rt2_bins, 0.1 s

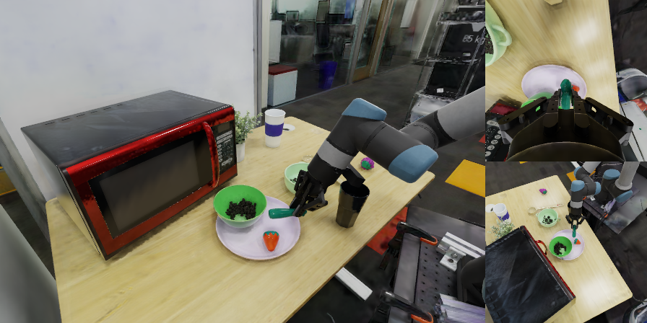R 456 97 110, 30 29 -91, -69 72 0, 20. Camera 297 569 561, 49 -68 -54, -82 -58 0

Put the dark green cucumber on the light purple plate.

0 132 128 118 128 128 128 255
